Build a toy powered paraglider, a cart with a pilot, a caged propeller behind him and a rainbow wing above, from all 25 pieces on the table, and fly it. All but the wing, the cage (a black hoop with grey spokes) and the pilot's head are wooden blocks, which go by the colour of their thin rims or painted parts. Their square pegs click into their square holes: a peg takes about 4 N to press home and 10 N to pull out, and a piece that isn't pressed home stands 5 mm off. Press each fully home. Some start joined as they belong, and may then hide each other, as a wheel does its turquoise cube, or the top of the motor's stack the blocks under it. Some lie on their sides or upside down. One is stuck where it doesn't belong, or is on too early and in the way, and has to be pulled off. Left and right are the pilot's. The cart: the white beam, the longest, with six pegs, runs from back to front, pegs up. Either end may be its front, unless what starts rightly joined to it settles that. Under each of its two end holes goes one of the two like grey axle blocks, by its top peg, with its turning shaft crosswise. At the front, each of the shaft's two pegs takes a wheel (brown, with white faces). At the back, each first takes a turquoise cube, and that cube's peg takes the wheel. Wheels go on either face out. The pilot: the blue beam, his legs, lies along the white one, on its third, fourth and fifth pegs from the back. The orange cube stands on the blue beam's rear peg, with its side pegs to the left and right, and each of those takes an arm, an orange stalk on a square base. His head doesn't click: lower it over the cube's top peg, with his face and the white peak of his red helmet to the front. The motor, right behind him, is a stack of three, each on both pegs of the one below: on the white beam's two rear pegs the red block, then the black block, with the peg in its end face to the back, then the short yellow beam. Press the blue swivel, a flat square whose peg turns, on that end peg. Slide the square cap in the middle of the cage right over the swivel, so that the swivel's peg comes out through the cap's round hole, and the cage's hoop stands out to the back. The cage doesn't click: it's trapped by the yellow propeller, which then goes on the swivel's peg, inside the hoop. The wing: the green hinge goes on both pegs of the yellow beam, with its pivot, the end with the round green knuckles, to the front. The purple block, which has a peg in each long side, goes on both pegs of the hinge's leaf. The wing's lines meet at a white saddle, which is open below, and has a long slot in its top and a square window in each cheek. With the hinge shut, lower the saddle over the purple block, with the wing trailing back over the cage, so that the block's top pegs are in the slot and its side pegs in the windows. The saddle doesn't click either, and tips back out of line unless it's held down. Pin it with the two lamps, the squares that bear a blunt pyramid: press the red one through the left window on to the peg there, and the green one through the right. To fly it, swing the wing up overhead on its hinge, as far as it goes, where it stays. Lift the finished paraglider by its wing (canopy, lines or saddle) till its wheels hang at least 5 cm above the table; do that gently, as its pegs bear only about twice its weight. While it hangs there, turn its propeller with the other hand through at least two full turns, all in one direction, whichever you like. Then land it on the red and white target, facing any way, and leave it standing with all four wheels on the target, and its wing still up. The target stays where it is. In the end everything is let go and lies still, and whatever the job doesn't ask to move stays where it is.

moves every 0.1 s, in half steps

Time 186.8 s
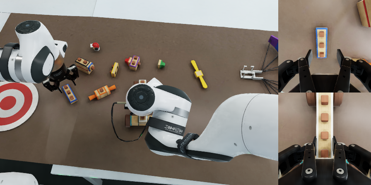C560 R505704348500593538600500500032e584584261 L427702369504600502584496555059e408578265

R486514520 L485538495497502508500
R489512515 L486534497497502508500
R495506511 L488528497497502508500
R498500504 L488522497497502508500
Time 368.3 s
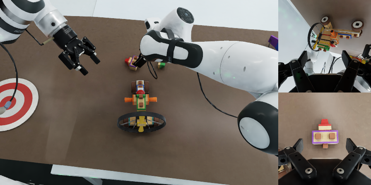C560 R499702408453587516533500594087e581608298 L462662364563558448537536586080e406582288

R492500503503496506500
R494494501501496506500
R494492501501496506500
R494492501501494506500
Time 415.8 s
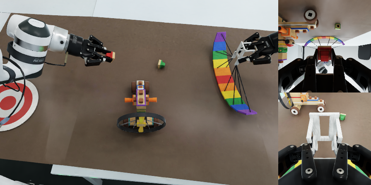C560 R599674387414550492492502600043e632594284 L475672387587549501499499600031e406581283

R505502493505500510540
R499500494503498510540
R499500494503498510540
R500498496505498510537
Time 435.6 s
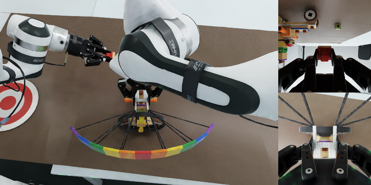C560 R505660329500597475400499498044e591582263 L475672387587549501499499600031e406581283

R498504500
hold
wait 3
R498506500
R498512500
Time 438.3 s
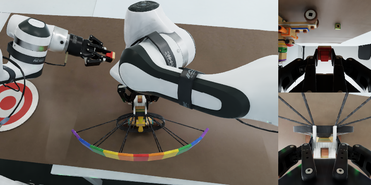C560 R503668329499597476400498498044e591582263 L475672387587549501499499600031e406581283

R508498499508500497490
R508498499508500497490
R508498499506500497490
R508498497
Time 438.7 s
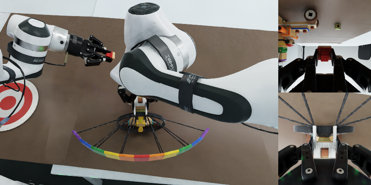C560 R504668329499598479400498497044e592582262 L475672387587549501499499600031e406581283

R506498499
R504498500
R504498502
R504498502
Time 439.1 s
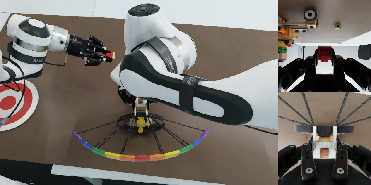C560 R504668329499598480400499497044e592582261 L475672387587549501499499600031e406581283

R502498502
hold
hold
hold
hold
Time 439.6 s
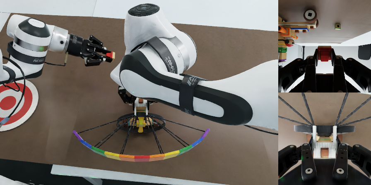C560 R504668329500598480400499498044e592582261 L475672387587549501499499600031e406581283

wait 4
R502496500
R500494498498500500490
R500496498
R500496498
hold
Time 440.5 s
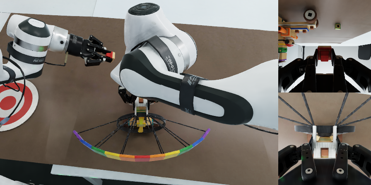C560 R504668329500598479400499498044e592582261 L475672387587549501499499600031e406581283

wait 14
R498500498
R498500496
R498500496
hold
hold
hold
R500502498496498500490 L496498482508504497490
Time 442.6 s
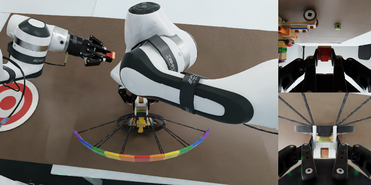C560 R504667329499598479400499498044e592582261 L475672387587549501499499600031e406581283

R500502498494498501490 L493498467518508494490
R500504500492498499490 L491496449531514489490
R498504502492498499490 L489492433541520484490
R496506504490498501490 L488484425546520481490
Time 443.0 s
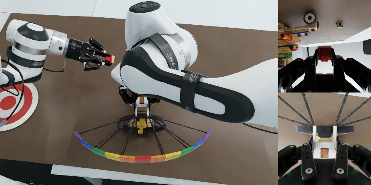C560 R505667327500597476400500499044e592582262 L475674383589546500507486599031e405580281

R493508507488498501490 L486480421548520479490
R493510509490498501490 L488478421550520479490
R493512513494496501490 L488478421550518477490
R493512511 L488478423552516477490
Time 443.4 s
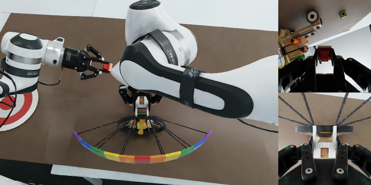C560 R505666327500596473400500499044e591582263 L473673374592539500516463591031e403579276

R495512511 L490480425552516477490
R495512511 L490480425552514477490
R495510511 L492478424554514476490
R497508508 L493478426554512476490
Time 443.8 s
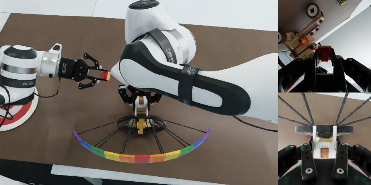C560 R504668328500596472400499498044e591583264 L473673365595531499520440577031e401579271

R499506506 L495478426554510476490
R498500504 L497478426554508476490
L499476426554508476490
L501476428556506476490
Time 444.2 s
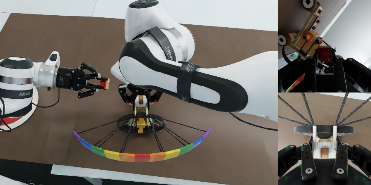C560 R504668328500596471400499498044e591583266 L473673356597522499519421558031e399578267

L501476430556506476490
L505476429556504476490
L507476431556502476490
L515478434556500476490
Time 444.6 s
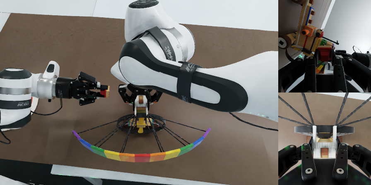C560 R504668328500596471400499498044e591583266 L474672347599514499513407534031e397578263

L520478436556500476490
L530478443554500478490
L541480448554498478490
L556480462541498484490
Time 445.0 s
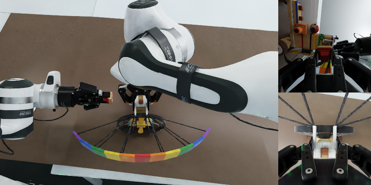C560 R504668328500596472400499497044e591583266 L478671340600505500505401510031e397578262

L563484472527498489490
L560486480517498492490
L553492487512498495490
L539498492510496497490
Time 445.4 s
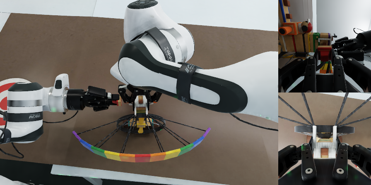C560 R504668328500596472400499497044e591583266 L486669338600500499500400503031e398578262

L532500497508496499490
L528504499506496499490
L526504499506496501490
L528504501506496501490
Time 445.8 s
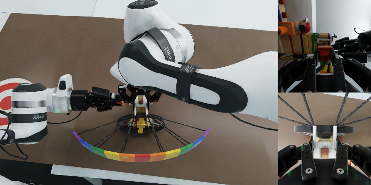C560 R504668328500596472400499497044e591583266 L489668337600500500500400502031e398578262

L528504501506496501490
L528502503
L522502504
L517504504
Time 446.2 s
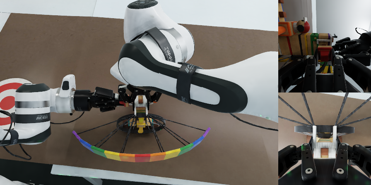C560 R504668328500596472400499497044e591583266 L492668337600500500501400502031e399578262

L513504505
L511506505
L510506503
L510506503
L510506501
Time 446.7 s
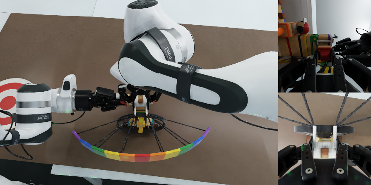C560 R504668329500596472400499497044e591583265 L493668337600501501501400500031e399578262

L506504501
L502504502
L498502502
L496500502
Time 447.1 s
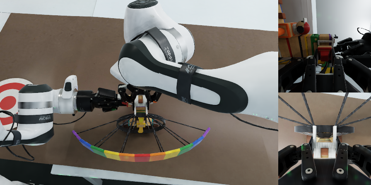C560 R504668329500596472400499497044e591583265 L494669337600501501501400499031e399578262

L496500502
L498498502
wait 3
L504498498
L506498497
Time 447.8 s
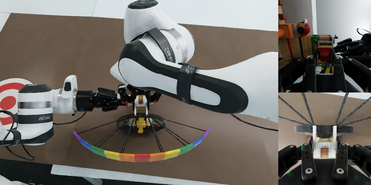C560 R504668328500596472400499497044e591583265 L493669337600501501501400499031e399578262

L506498497
L506498499
L504500502
L504500502
L504500502
L504500502
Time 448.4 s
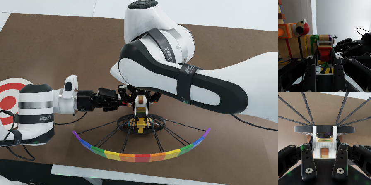C560 R504668328500596472400499497044e591583265 L494669337600500501500400499031e399578262

L504500500
L504502500
L504502500
L506502499
L506502499
L504500500
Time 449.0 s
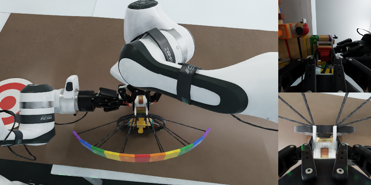C560 R504668328500596472400499497044e591583265 L495669337600500501500400499031e399578263

L504500500
hold
hold
hold
L502500500
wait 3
L502500500
hold
L506500499
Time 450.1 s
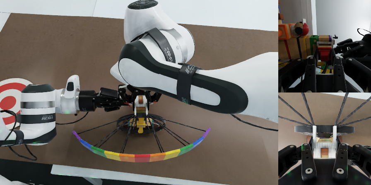C560 R504668328500596472400499497044e591583265 L495669337600501501501400499031e399578263

L510500499
L508500499
L506500499
hold
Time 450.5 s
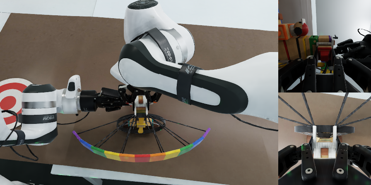C560 R504668328500596472400499497044e591583265 L496669337600501501501400499031e400578263

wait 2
R500500498498502500490
R500500496
R491500495 L512500499
R485500493 L522498496500502498490
R477498492496500502490 L530496495
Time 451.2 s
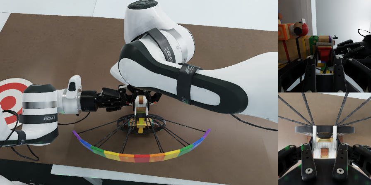C560 R504668328500596472400500498044e591583265 L497669337600500502500400500031e400578263

R469498491 L537494492500504500490
R459496492499498506490 L543492492502506500490
R451496493499498506490 L545490491502506502490
R449496493501498508490 L543490492502506496490
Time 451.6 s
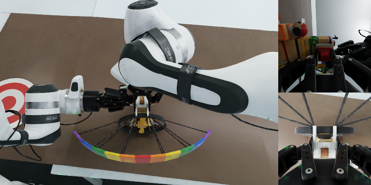C560 R505668328501596471400501499044e591583265 L499669337600501502501400500031e400578264

R447496493501498508490 L541490490503506490490
R445496493501498508490 L539490490501502494490
R443496494501496508490 L537490488500496502490
R441496492501496508490 L535488488501502510490
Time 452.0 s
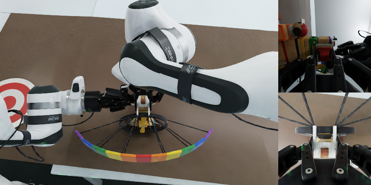C560 R506668328502596472400502499044e591583265 L500669338600499504499400500031e401578264

R439496490499496510490 L533488487502510516490
R436496486499496510490 L530490483501518508490
R434496487499496510490 L530490483500524500490
R434496487499496510490 L528490483499518492490
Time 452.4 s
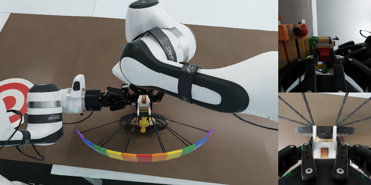C560 R507668329502596472400502499044e591583265 L501669338600502503502400499031e401578263

R434496487499496510490 L528492483499510486490
R434496487499494510490 L528490483499508494490
R434496487499494512490 L528490483500506502490
R443498490499494510490 L517492486500506504490
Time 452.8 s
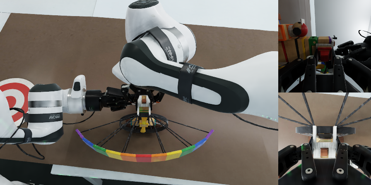C560 R507668328502596472400503500044e591583265 L501669338600499502499400500031e402578266

R451498491499494510490 L509494487500504504490
R457498492499494510490 L503496488
R461498494499494508490 L497496490
R467500493499494508490 L491498491
R471500495499494508490 L485498491500502504490
R478500496499494508490 L479500492
R480500496499494508490 L477500494
R480500496499494508490 L477500492
R480500496499494506490 L477500492
R480500496499494506490 L477500492
R480500496499494506490 L477500492
R480500496499494506490 L477500492
R481500496499496506490 L479500492
R481500494499496506490 L479500492
R481500494499496506490 L479500492
R485500495 L479500492
R490500497498498504490 L481500492
R496500498500498502490 L481500494
R500500498500500500490 L483500494
L487500495500500502490
L492500497
L492500497
L492500497
L492500497
L492500497
L492500497
L492500497
L492500497
L492500497
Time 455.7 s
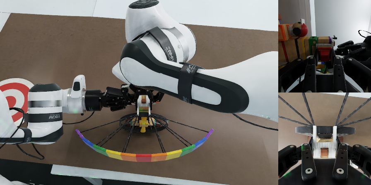C560 R507668329502596472400502500044e591583265 L501669338600499502499400500031e402578266

R500500498500500500517 L492500497
R500500498500500500517 L492500497
R500500498500500500517 L492500497
R502500500500500500512 L492500497
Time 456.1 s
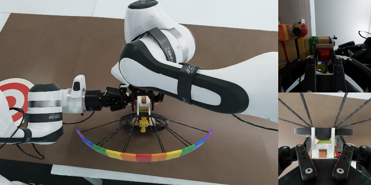C560 R506668328502596471400502499060e591583265 L501669338600499502499400500031e402578266

R507502505 L491500495
R509504509 L491500495
R509504509 L491500495
R507502509 L493500493
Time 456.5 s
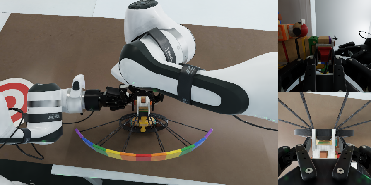C560 R506668328502596471400502499060e591583265 L500669339600500502500400499031e401578265

R507502507 L493500493
R505502506 L495500494
R502500504 L496500496
R500474504
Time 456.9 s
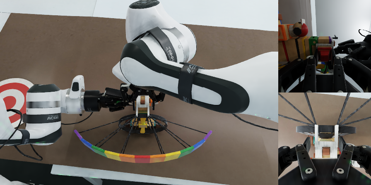C560 R507668328502596471400502500060e591583265 L500669337600500502500400499031e401578264

R501446506
R503416514502502500500
R506392519500504498500
R516414543502520498500
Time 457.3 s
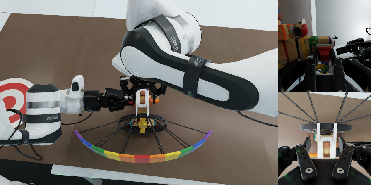C560 R507658330500596473400501501060e592582264 L499669337600500502500400499031e401578264

R523444564504534496500
R528484580506546495500
R533508585504552496500
R527524590506554497500
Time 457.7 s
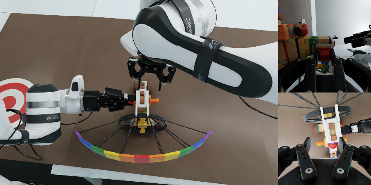C560 R512653341495597478403500522060e593582265 L499669338600500502500400499031e401578264

R523536588506556497500
R519546587504556498500
R519552585502556500500
R519554585502556500500
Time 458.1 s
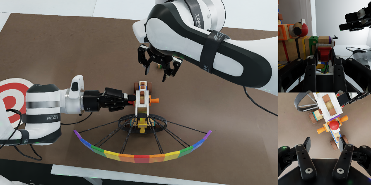C560 R517658354489598484413499549060e594583267 L499669338600500502500400499031e401578264

R519556585500556502500
R516556583500556502500
R514558581498556504500
R512560579497556506500
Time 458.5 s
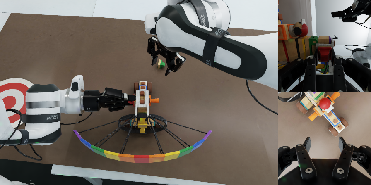C560 R522664367484598490430496571060e595584270 L499669338600500502500400499031e401578264

R510562577497556508500
R508564578495556509500
R508564578495556509500
R506566576493556511500
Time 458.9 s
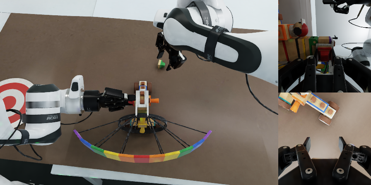C560 R526672378478598496452493588060e595586275 L499669338600500502500400499031e401578264

R506568576493556513500
R504570576491556513500
R503572574491556513500
R501576572489554513500
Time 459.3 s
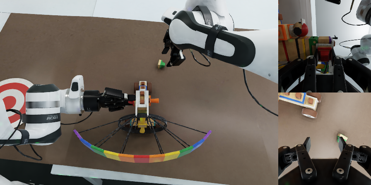C560 R530680389472596502479492597060e595589280 L499669338600500502500400499031e401578264

R499578572489554515500
R497582571489554515500
R495580569489552515500
R489564551489538513500
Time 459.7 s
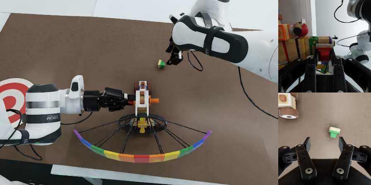C560 R533690399467594507506494600060e595592286 L499669338600500502500400499031e401578264

R484560542491532511500
R480552536491526511500
R477550534491524511500
R479548530491520509500
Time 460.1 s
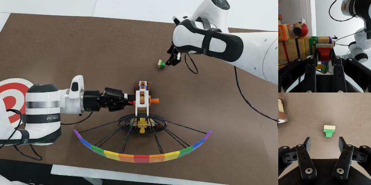C560 R534696402464593510519497598060e595595290 L499669338600500502500400499031e401578264

R479540526493516507500
R476538523494510505500
R472534519494506505500
R471534515494504505500
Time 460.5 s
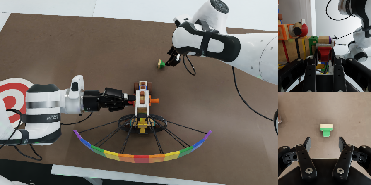C560 R534699404464593511523498597060e595597292 L499669338600500502500400500031e401578264

R469536515494504505500
R469536515496504504500
R469538515496502504500
R469532513496502504500
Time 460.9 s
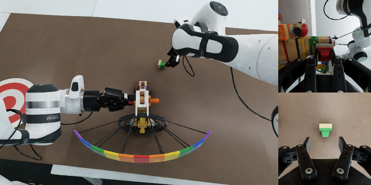C560 R534702405463592511524498597060e594598293 L499669338600500502500400500031e401578264

R469526511496502504500
R467520509
R467518509
R467518507
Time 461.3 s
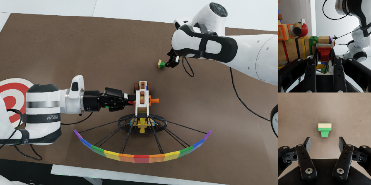C560 R534703405463592512525498597060e594598293 L499669338600500502500400500031e401578264

R469518507494500503500
R473516507
R481514506
R488508503
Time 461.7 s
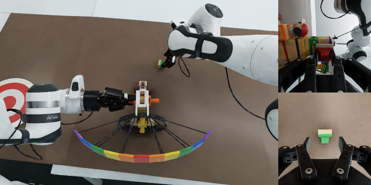C560 R531705406462592511525499597060e593600295 L499669338600500502500400500031e401578265

hold
R504496498
R506492495
R508494495
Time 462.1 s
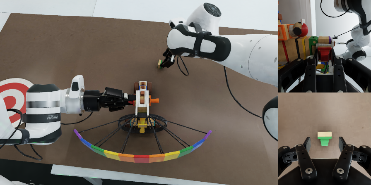C560 R529705407462592509525501597060e593601296 L499669338600500502500400500031e401578265

R508496495
R508498495
R508498495
R508498495
R506498495
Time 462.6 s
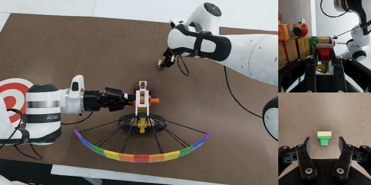C560 R530705407462592509525501597060e593601296 L499669338600500502500400500031e401578265

R505498493
R503498494
R503498494
R503498494
R503498494
R504500496
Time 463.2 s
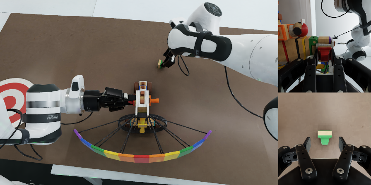C560 R530705406462592509525501597060e593601296 L499669338600500502500400500031e401578265

R504500498
hold
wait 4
R496512502
R494522503
